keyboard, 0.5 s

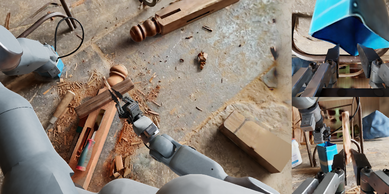R -135 915 347, -66 -7 75, 74 6 67, 11. L -477 987 572, -40 73 55, -78 4 -62, 27. Camera 1199, 0 94 33, 100 0 0

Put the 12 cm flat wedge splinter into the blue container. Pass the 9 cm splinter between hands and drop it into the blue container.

R> x11 L> d7 r35 s3 k1 q2 l2
